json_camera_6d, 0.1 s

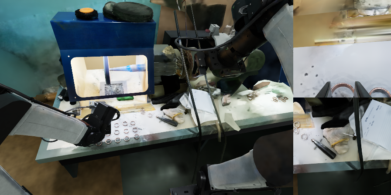R 205 -81 473, -16 32 94, 98 -5 18, 98. L -216 113 639, -29 -2 96, 96 -1 29, 22. Camera 569, 8 -73 -68
{"right": {"position": [0.205, -0.081, 0.473], "rotation": [-0.108, -0.947, 0.303, 0.981, -0.053, 0.184], "gripper": 0.098}, "left": {"position": [-0.216, 0.113, 0.639], "rotation": [-0.004, -1.000, -0.023, 0.958, -0.010, 0.286], "gripper": 0.022}}

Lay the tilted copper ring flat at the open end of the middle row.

{"right": {"position": [0.205, -0.081, 0.473], "rotation": [-0.108, -0.947, 0.301, 0.981, -0.054, 0.184], "gripper": 0.098}, "left": {"position": [-0.221, 0.124, 0.620], "rotation": [0.033, -0.998, -0.050, 0.978, 0.022, 0.206], "gripper": 0.012}}
